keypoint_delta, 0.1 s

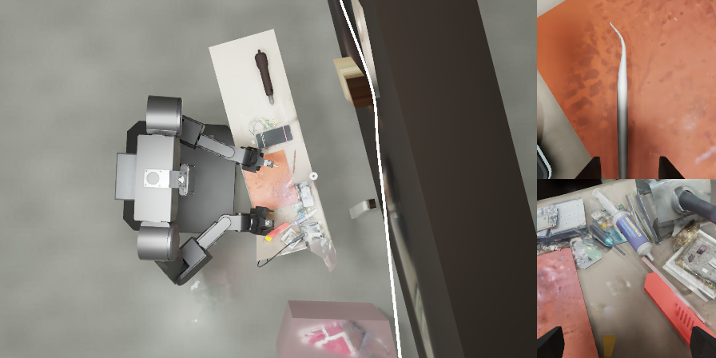R 67 1885 -175, 75 67 -2, -4 1 -100, 71. L 21 1951 71, 40 91 -11, -25 0 -97, 31. Base. Camera 2005, 3 100 0, 100 -3 0

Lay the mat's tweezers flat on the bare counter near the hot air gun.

R500500499500499504500499495 L500500500499500496501500504 B500500500
